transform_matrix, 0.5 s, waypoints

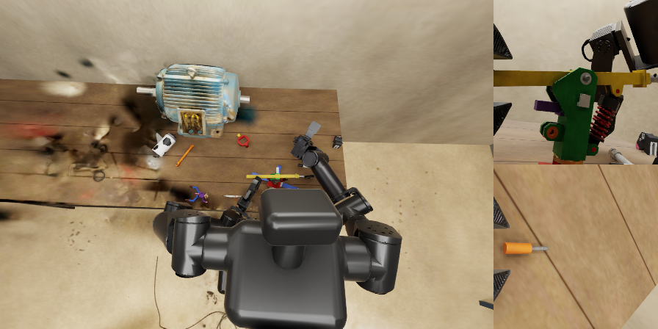R 556 -209 51, 50 -30 -81, -52 -86 0, 39. L 289 49 126, 90 -43 11, 4 -17 -99, 42. Camera 50 92 1179, 29 2 -96, 8 -100 0
right matrix: 0.694 -0.518 0.501 0.556 -0.419 -0.855 -0.304 -0.209 0.586 0.001 -0.810 0.051; gripper: 0.039
left matrix: -0.443 0.037 0.896 0.289 -0.887 -0.166 -0.431 0.049 0.133 -0.985 0.106 0.126; gripper: 0.042

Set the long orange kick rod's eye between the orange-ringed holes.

right matrix: 0.691 -0.531 0.490 0.577 -0.429 -0.847 -0.313 -0.221 0.581 0.006 -0.814 0.019
left matrix: -0.332 -0.134 0.934 0.264 -0.897 -0.260 -0.356 0.120 0.291 -0.956 -0.034 0.114; gripper: 0.036
